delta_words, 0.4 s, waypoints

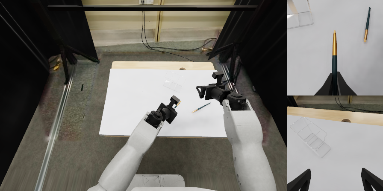R 332 644 432, -24 58 77, 97 10 23, 73. L 169 743 341, 58 63 53, 70 -4 -72, 6. Camera 819, 0 86 51, 100 0 0

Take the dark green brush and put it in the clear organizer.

R left 60 up 46 near 15 tipaway 1 ccw 20 tipleft 19 close 20 L left 30 up 63 away 29 tipaway 12 cw 9 tipright 16 close 6
